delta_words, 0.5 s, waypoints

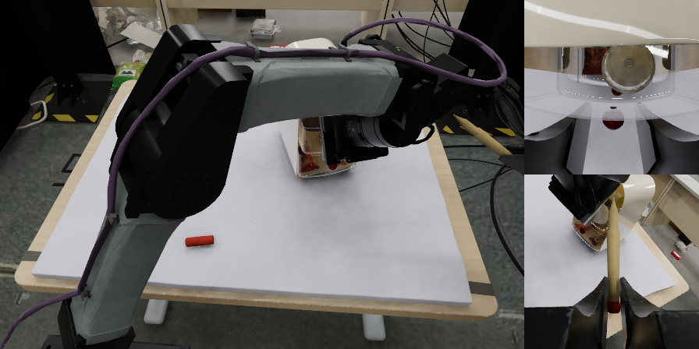R 328 362 348, -82 -1 58, 53 -39 75, 11. L 118 445 446, -22 67 71, 97 6 24, 46. Camera 557, -2 75 66, 100 3 0

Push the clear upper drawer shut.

R tipaway 0 close 11 L left 4 up 23 away 14 tipaway 3 tipright 2 close 1
